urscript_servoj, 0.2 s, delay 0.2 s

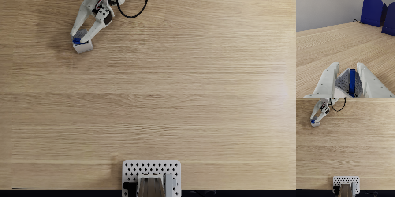R joints 38 31 60 -86 92, 217 -162 63, 79 -61 -8, -61 -79 0, 21. Camera 463 4 648, -18 -2 -98, -4 100 -1
servoj([0.6611, 0.5353, 1.0392, -1.5001, 1.6124])
rq_move(208)

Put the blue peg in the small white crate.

servoj([0.6592, -0.0226, 1.3718, -1.2518, 1.6122])
rq_move(207)
